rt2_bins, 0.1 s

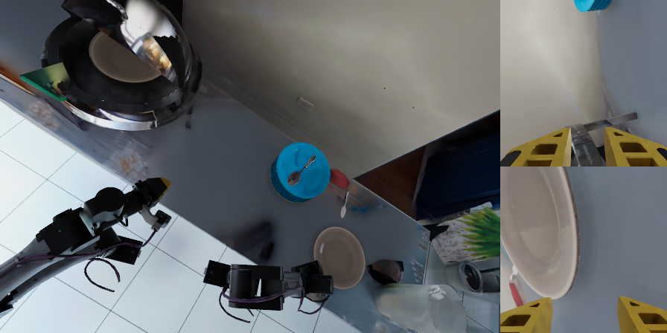R 104 -517 53, 40 -56 -72, -44 57 -69, 40. L 186 90 280, 75 -58 -31, -26 18 -95, 18. Camera -4 0 988, 42 -17 -89, 23 -93 28

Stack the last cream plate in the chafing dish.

0 128 128 128 128 128 127 144 128 128 128 128 128 128 206
